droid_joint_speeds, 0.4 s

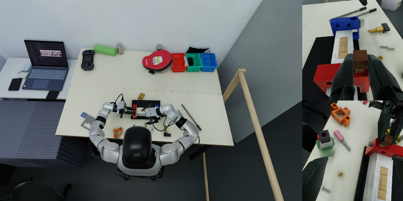R joints -52 -54 42 -15 31 26 63, 256 -10 152, -5 77 -64, 94 25 22, 81. L joints -44 46 -45 34 -46 -16 -78, 308 68 114, 0 -96 -26, -100 2 -7, 15. Camera -155 -40 1126, 48 0 -88, 3 -100 2

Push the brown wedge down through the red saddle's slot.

[0.00, 0.00, 0.00, 0.00, 0.00, 0.00, 0.00, 0.00, 0.08, 0.10, -0.01, -0.21, 0.01, 0.10, 0.19, 1.00]
